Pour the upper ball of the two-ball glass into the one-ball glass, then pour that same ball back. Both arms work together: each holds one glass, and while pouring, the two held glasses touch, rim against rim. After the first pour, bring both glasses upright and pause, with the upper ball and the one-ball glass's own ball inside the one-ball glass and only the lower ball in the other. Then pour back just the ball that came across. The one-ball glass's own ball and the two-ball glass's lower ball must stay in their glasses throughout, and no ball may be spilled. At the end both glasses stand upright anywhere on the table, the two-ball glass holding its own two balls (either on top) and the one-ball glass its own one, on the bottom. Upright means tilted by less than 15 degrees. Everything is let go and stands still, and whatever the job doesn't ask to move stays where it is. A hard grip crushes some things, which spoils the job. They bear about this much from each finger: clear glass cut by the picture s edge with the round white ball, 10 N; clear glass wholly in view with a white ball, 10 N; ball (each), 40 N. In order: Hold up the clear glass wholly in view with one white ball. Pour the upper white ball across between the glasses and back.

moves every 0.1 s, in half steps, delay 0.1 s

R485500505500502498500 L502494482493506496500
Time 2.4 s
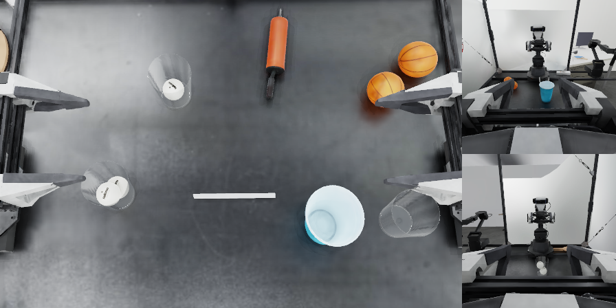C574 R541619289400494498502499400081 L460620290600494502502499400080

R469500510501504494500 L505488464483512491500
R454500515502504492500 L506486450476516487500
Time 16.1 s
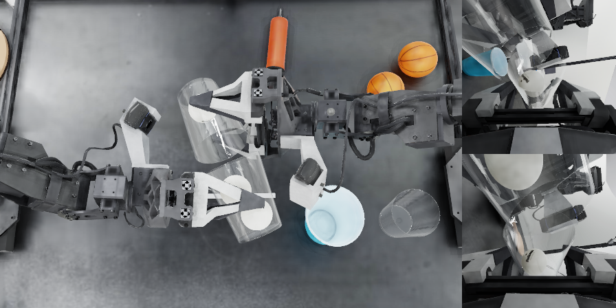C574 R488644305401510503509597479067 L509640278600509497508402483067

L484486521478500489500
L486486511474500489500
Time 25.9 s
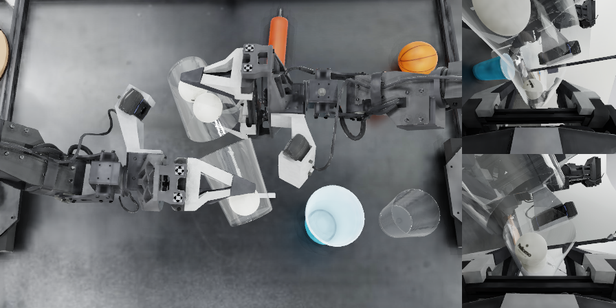C574 R485641312401511505509597478067 L506643282599510497509403478067

hold
hold
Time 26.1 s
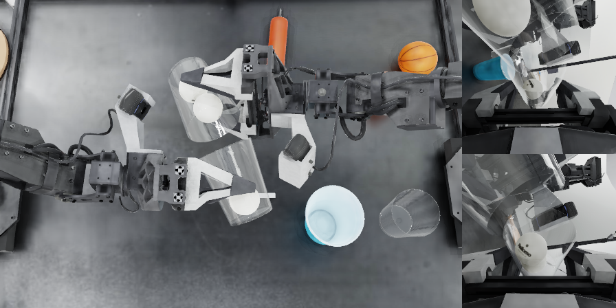C574 R485641312401511505509597478067 L506643282599510497509403478067

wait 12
R507498485506504501500
R514494470514508503500
R516482462519506508500
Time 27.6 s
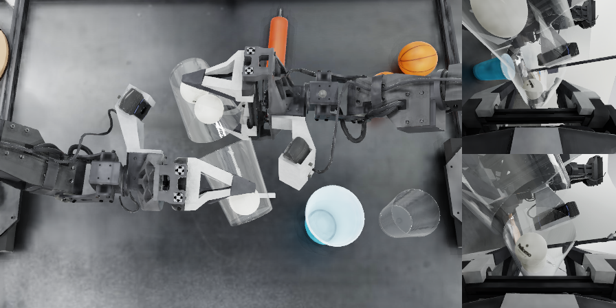C574 R485642311401511507509598481067 L506643282599510497509403478067

R515474466522502512500
R510472480526500513500
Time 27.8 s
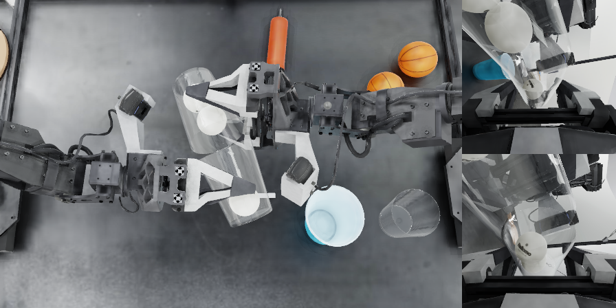C574 R487642308401508509507599487067 L506643282599510496509403478067

R509474477530498514500
R506474479531498516500
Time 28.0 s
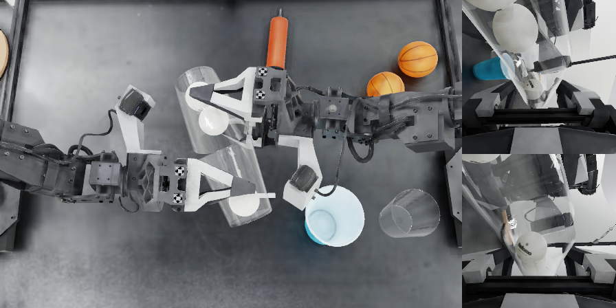C574 R488640307401504510504600495067 L506643282599510496509403478067

R505472476533498517500
R504480480532498514500
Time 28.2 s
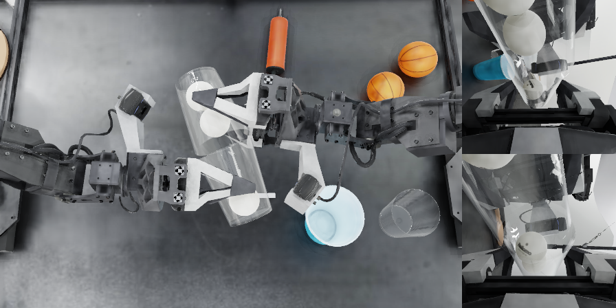C574 R488637305401498510498600505067 L506643282599510497509403478067

R502486490528500512500
R500494492517498507500
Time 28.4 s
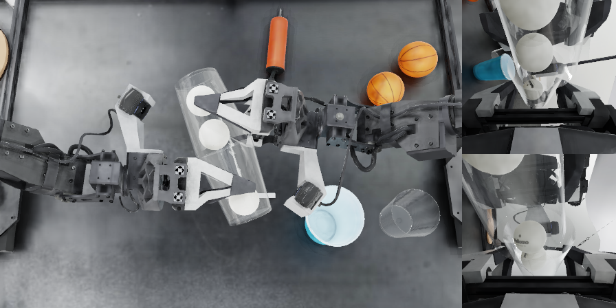C574 R488635304401492509494599515067 L506643282599510497509403478067

R499498496507498504500
R498506502491498496500
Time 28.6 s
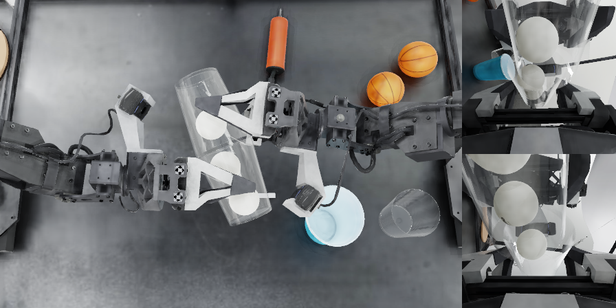C574 R489635304401490509492598518067 L506643282599510497509403478067

R495516507478498489500
R491520513467500483500
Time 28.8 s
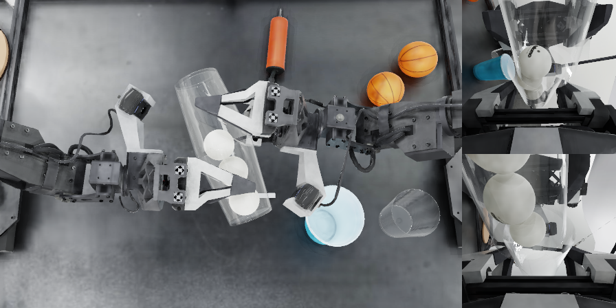C574 R488637305401493509495599511067 L506644282599510497509403478067

R491516513465500483500
R491514513463500482500
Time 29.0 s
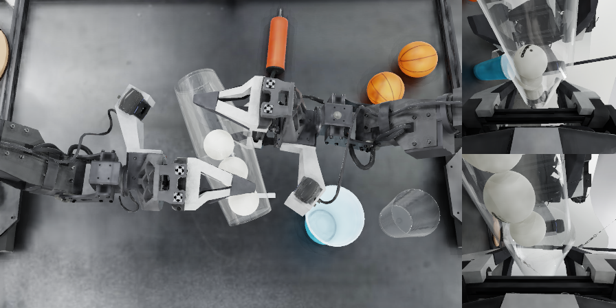C574 R488638305400499510499600502067 L506644282599510497510403478067

R491514515465500483500
R493512515464500485500
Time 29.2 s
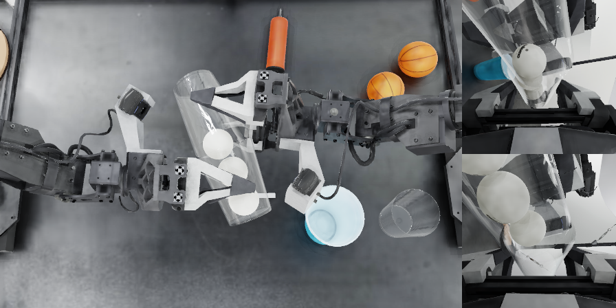C574 R488641306401506509505599489067 L506644282599511497510403478067

R493510515466500485500
R493510517468500486500
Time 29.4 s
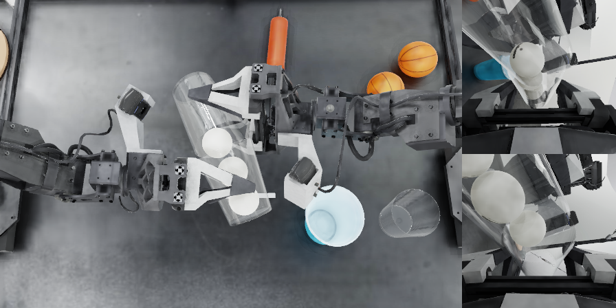C574 R487643307401512508510597477067 L506644282599511497510403478067

R490508518468500486500
R482504537470510488500 L484502487515500507500
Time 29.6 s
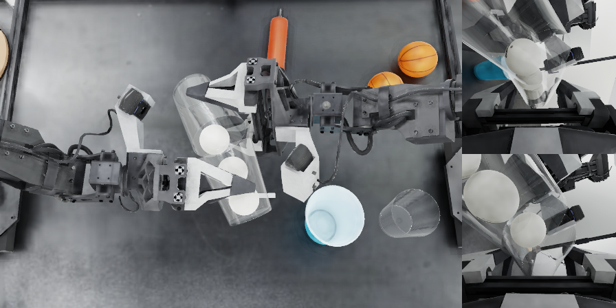C574 R487645307402518506515593466067 L506644282599511497510403478067

R473496554470518488500 L470504476530498514500
R470504561468524488500 L451512468535500517500
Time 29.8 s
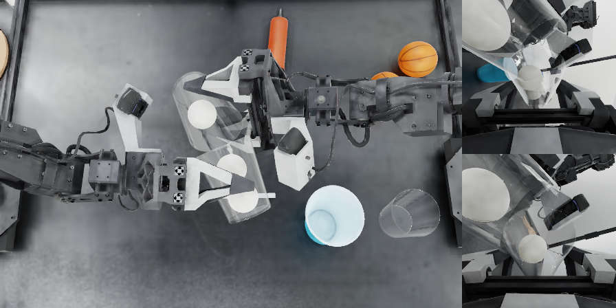C574 R486646310403523507518588456067 L505644283599513499512405471067

R469506563467526490500 L439518468535500519500
R468512561467526491500 L432528485535498519500
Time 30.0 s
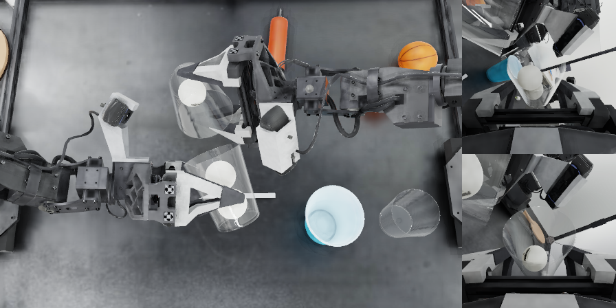C574 R483647315405528511518582446067 L501644280598517501517410459067

R468514559465526493500 L426534492535498521500
R469520555464526495500 L423540499533498521500
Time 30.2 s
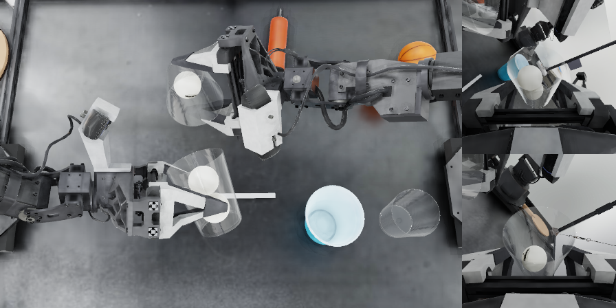C574 R480649320407534515515573433067 L493647280597523506523419445067

R471522553466526497500 L422542505531500520500
R480512539478518500500 L442536503520500514500
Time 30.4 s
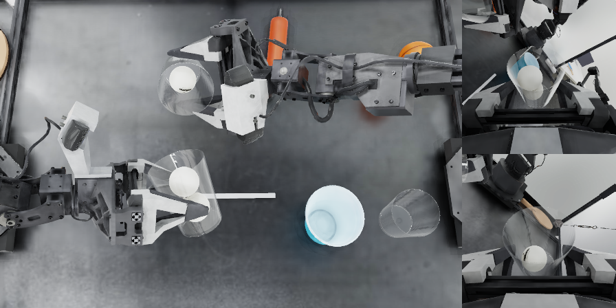C574 R478652323409537518512566426067 L488649280596527508526425439067

R481512537478518500500 L446536508520498514500
R478520539473520501500 L439544510528498516500
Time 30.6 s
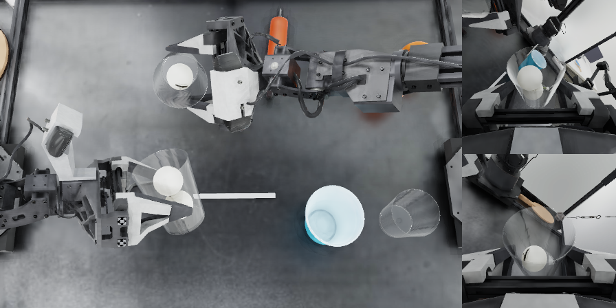C574 R477654326410539520509560421067 L484651281595530511530431434067

R481516533477516502500 L446540508522500514500
R481520533477518502500 L445544510522500514500
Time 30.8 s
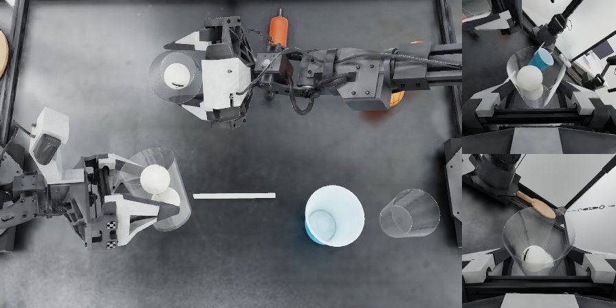C574 R475657328412542521505553415067 L479654282593533514533438428067

R479522533477518504500 L440552517528500516500
R482520529479516504500 L444548514524500513500
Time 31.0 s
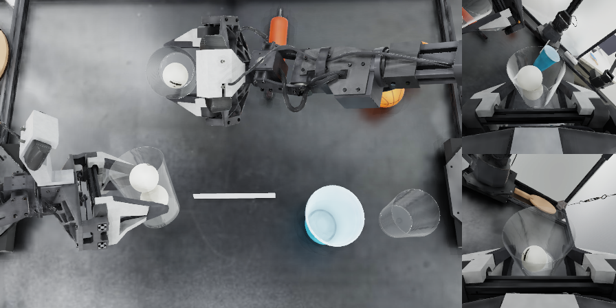C574 R474660330413544523501547412067 L474657284592535517535445424067

R484524531478518506500 L446552514526500515500
R482530531475520505500 L444558517529500516500
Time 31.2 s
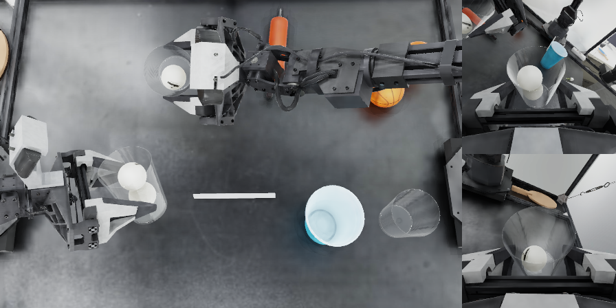C574 R473664332414545523496540408067 L469661285591537521537452420067

R482524527478518506500 L451554513526500515500
R484528528478518508500 L453560513527500518500
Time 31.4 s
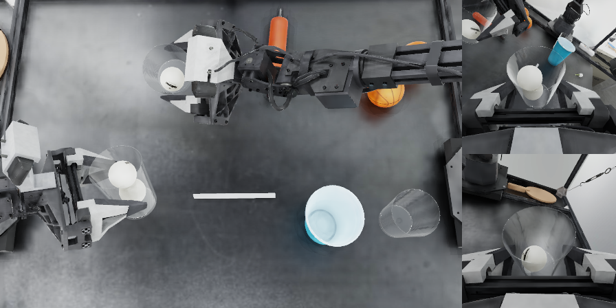C574 R472668333415547525491532406067 L465665287589538524539460417067

R485536526476518510500 L450568517531500518500
R487530526480516508500 L458562516528500516500
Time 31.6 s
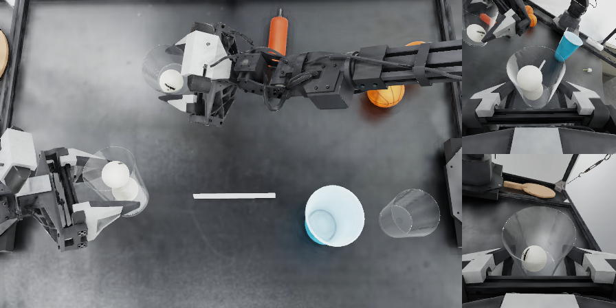C574 R471673335416548525485524404067 L462669289587540528541469414067

R487530524482516509500 L462564515528500516500
R488532520480516510500 L467566514526500515500
